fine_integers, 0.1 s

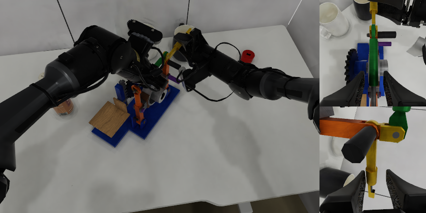R 518 -83 175, 80 56 -22, 8 25 96, 32. L 401 13 193, 40 -30 -87, -62 -79 -1, 29. Camera 24 15 687, 50 -4 -86, -8 -100 0
51828,-8307,17544,7913,18781,13905,3249,40132,1274,19338,27341,-9530,7299,2910

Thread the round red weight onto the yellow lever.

50689,-9045,17702,7946,18862,13857,3306,39767,1558,20033,27338,-9537,7311,2918
